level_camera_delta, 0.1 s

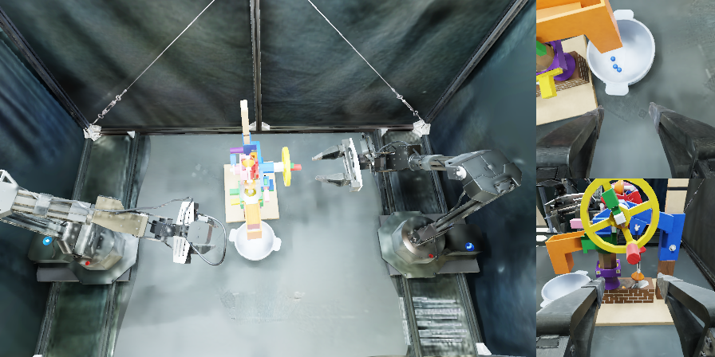R 154 847 432, -99 -2 -10, -10 0 99, 50. L -136 899 248, 65 76 9, -10 20 -97, 44. Camera 1043, 1 90 43, 100 -2 0

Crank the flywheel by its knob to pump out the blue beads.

R509500502499501500501 L500500500500500500501
